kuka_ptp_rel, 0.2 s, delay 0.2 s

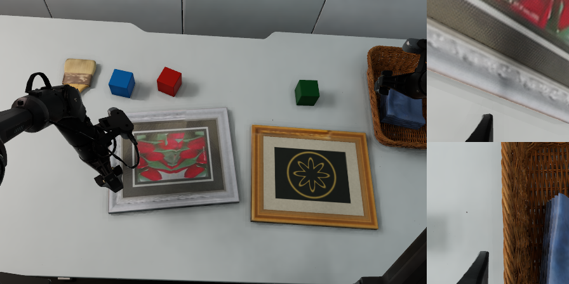R joints -28 123 -97 15 42 -29, 496 -493 120, 45 -1 -89, -9 -100 -4, 99. L joints -11 113 -63 -19 57 56, 287 190 68, -23 -21 -95, -78 -54 31, 99. Camera 3 1 852, 42 -5 -91, 0 -100 6

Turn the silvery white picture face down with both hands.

R: PTP_REL {A1 6.11, A2 -1.20, A3 2.38, A4 0.35, A5 3.62, A6 -0.55}
R: GRIP(99.8)
L: PTP_REL {A1 0.42, A2 -1.74, A3 2.93, A4 -1.80, A5 -0.32, A6 -0.25}
L: GRIP(99.2)
